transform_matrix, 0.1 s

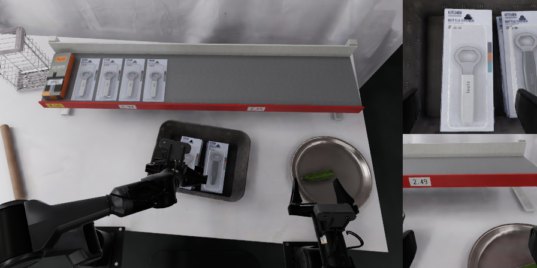R 184 -282 179, 98 7 -20, 7 -100 1, 98. L 217 78 127, 48 -7 -88, -14 -99 0, 84. Camera 1 -5 881, 40 4 -92, 7 -100 -1
right matrix: 0.202 0.069 0.977 0.184 0.020 -0.998 0.066 -0.282 0.979 0.006 -0.202 0.179; gripper: 0.098
left matrix: 0.867 -0.143 0.477 0.217 -0.124 -0.990 -0.072 0.078 0.483 0.004 -0.876 0.127; gripper: 0.084

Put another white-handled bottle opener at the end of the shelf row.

right matrix: 0.201 0.069 0.977 0.184 0.021 -0.998 0.066 -0.282 0.979 0.007 -0.202 0.179
left matrix: 0.865 -0.141 0.481 0.234 -0.125 -0.990 -0.065 0.074 0.485 -0.004 -0.874 0.095; gripper: 0.086
